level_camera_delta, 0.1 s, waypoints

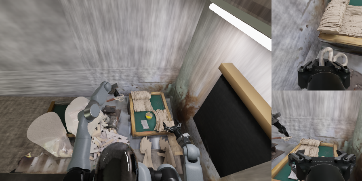R 286 959 500, -27 27 93, 96 0 28, 102. L -164 1101 870, 30 86 41, 40 28 -87, 16. Camera 1231, 1 76 65, 100 -2 0

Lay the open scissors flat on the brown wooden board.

L498492506502499499484
